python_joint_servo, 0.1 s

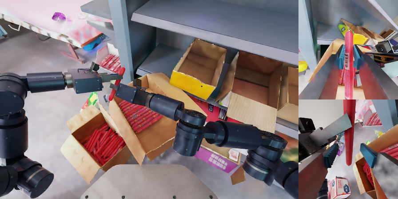R joints 143 -97 11 92 0 -48 -77, 515 117 656, 58 77 -28, 38 -55 -74, 47. L joints -110 -93 116 -128 -37 79 -10, 549 118 683, 45 -83 -33, -73 -55 40, 16. Torso joints 170. Base. Camera 154 -1 1063, 60 0 -80, 0 -100 0
right.servo_j([2.489, -1.699, 0.194, 1.600, 0.003, -0.836, -1.338])
right.gripper.move(0.047)
left.servo_j([-1.912, -1.623, 2.028, -2.227, -0.638, 1.374, -0.176])
left.gripper.move(0.016)
torso.move(0.170)
base.move(0.000, 0.000, 0.000)

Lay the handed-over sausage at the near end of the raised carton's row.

right.servo_j([2.494, -1.717, 0.193, 1.559, -0.002, -0.808, -1.332])
right.gripper.move(0.005)
left.gripper.move(0.000)
base.move(0.000, 0.000, 0.001)
